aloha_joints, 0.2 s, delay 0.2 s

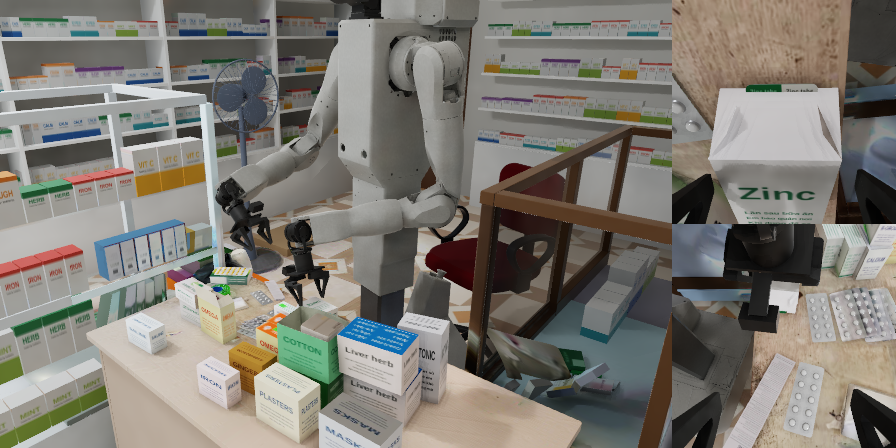R joints -6 -34 27 92 7 1 79, 423 -111 175, -21 73 -64, 96 28 0, 81. L joints -9 2 -25 -91 -110 35 92, 352 93 48, -3 31 -95, -99 -14 -2, 85. Torso joints -144. Base. Head 0 66. Camera 1056 1335 813, -51 -79 -34, -84 54 0
[-0.161, 0.033, -0.437, -1.592, -1.914, 0.606, 1.606, 0.94, -0.102, -0.595, 0.480, 1.598, 0.120, 0.026, 1.376, 0.90, -0.144, 0.000, 0.000, 0.000, 0.001, 1.155]

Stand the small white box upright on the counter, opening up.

[-0.143, 0.042, -0.463, -1.560, -1.923, 0.634, 1.613, 0.95, -0.102, -0.595, 0.480, 1.598, 0.120, 0.026, 1.376, 0.91, -0.144, 0.000, 0.000, 0.000, 0.000, 1.156]
